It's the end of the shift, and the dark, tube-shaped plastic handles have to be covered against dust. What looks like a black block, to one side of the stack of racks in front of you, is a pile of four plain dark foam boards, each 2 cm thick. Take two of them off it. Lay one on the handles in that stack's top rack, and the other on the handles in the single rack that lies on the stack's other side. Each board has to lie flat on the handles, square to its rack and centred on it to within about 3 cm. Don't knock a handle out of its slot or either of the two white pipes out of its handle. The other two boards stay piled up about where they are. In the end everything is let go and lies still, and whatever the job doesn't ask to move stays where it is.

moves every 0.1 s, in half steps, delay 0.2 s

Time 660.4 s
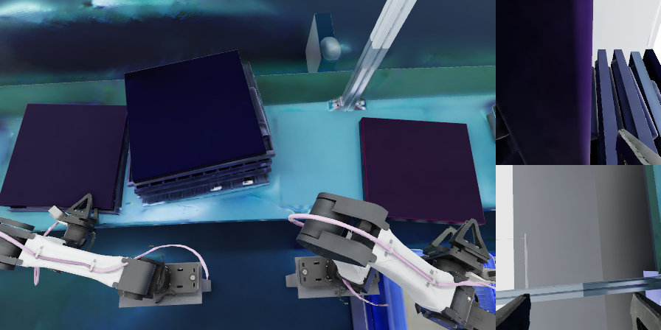C569 R612672281550508586494600494060 L375751318522507597503400507041

L506506474500492494500
L503506448500482494500
L498506426500474494500
L493504411502466498500
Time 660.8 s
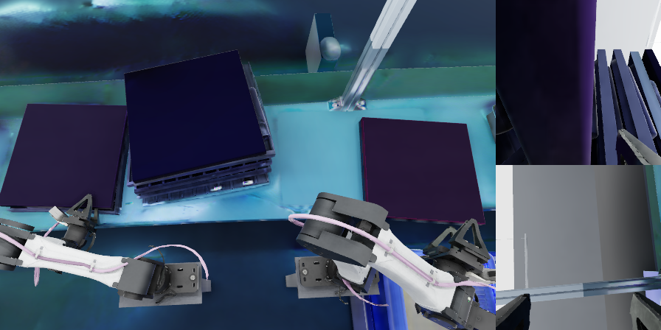C569 R612672281550508586494600494060 L375752315520507598500400507041

L489500409502466504500
L495496442502478506500
L496496472502490508500
L500496496502498508500
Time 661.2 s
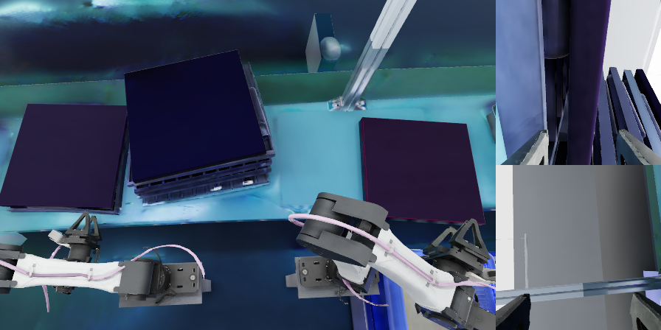C569 R612672281550508586494600494060 L374753301501507600495400507041

L504496502
L502494502
L502496502
L502496500
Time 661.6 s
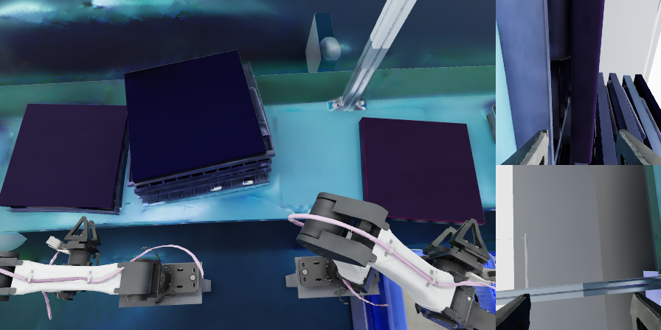C569 R612672281550508586494600494060 L373753300500507600498400507041

hold
hold
hold
hold
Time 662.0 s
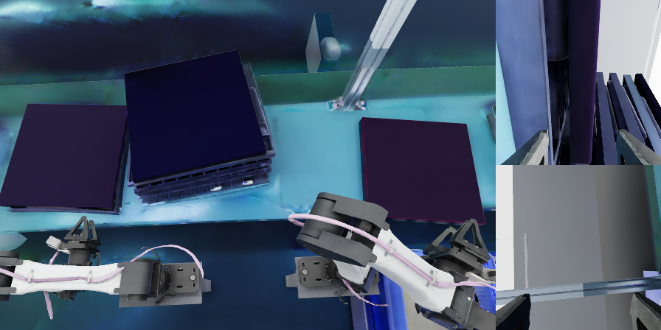C569 R612672281550508586494600494060 L374752300500507600499400507041

hold
hold
hold
hold
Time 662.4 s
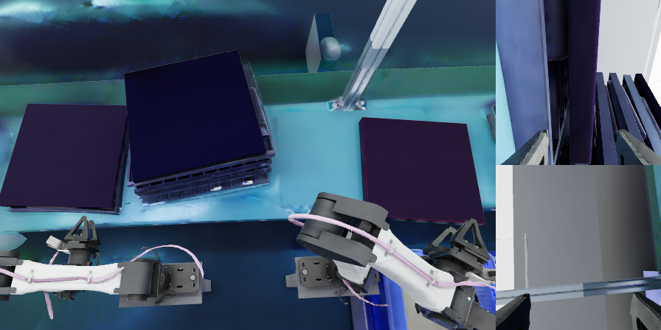C569 R612672281550508586494600494060 L373752300500507600499400507041

hold
hold
hold
hold
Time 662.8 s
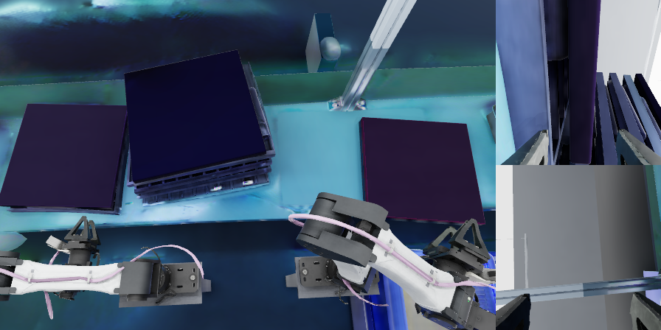C569 R612672281550508586494600494060 L373752300500507600499400507041

hold
hold
hold
hold
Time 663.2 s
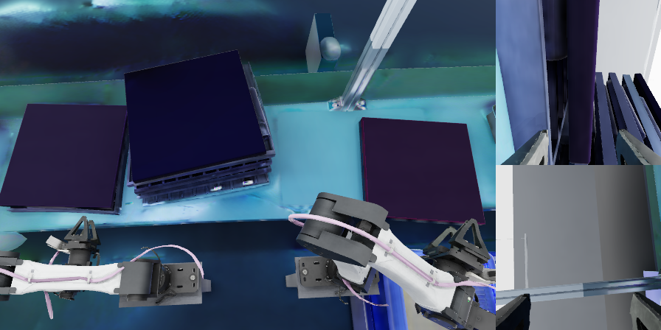C569 R612672281550508586494600494060 L374752300500507600499400507041

done
